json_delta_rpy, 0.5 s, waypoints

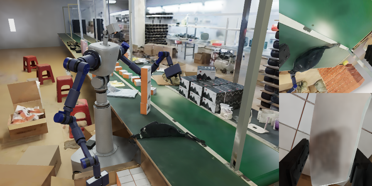R 300 -682 210, 1 -1 -100, -45 -90 0, 32. L 604 248 771, 43 -45 -78, 87 -1 49, 81. Camera 933 -1609 1333, -33 88 -34, 94 35 0

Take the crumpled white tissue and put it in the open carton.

{"right": {"position": {"x": -0.3, "y": 0.6, "z": -3.5}, "rotation": {"roll": 0.0, "pitch": 0.1, "yaw": -0.1}, "grip": 0.88}, "left": {"position": {"x": 0.0, "y": 0.0, "z": -0.1}, "grip": 1.00}}
